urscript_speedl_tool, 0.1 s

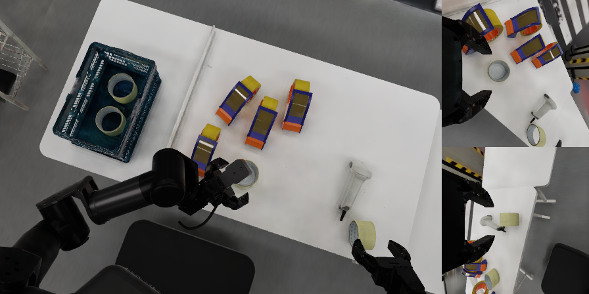R 435 1148 -50, 3 87 50, -100 0 6, 80. L 62 1198 130, 44 85 27, 53 -1 -85, 98. Camera 1293, 1 98 19, 100 -1 0

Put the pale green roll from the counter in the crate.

speedl(in_tool([0.000, 0.000, 0.000, 0.00, 0.00, 0.00]), a=5) # right
rq_move(50) # right
speedl(in_tool([-0.028, -0.005, -0.002, 0.07, -0.01, -0.05]), a=5) # left
rq_move(1) # left
